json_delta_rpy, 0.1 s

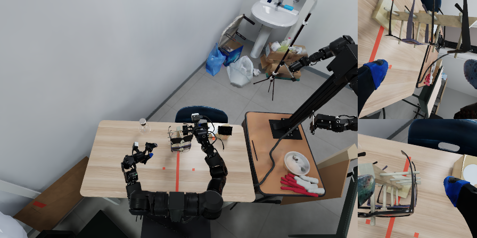R 470 -87 336, 69 19 -70, 22 -97 -4, 82. L 341 146 243, 60 -66 -45, 27 -35 89, 92. Camera -117 7 1362, 53 -1 -85, 3 -100 3

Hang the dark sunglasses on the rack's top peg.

{"right": {"position": {"x": -12.3, "y": -2.5, "z": -1.5}, "rotation": {"roll": 0.7, "pitch": -1.2, "yaw": -0.8}, "grip": 1.00}, "left": {"grip": 1.00}}
